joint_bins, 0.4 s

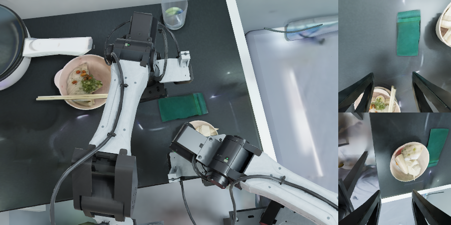R joints 50 71 55 -67 12 -43, 165 -45 133, 24 -3 -97, 97 5 24, 49. L joints -15 106 90 -64 9 71, 365 61 136, 12 -19 -97, -99 -5 -12, 60. Camera 28 70 1004, 28 -4 -96, -13 -99 0

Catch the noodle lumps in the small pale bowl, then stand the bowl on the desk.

127 129 128 128 127 126 129 128 128 128 128 128 128 157
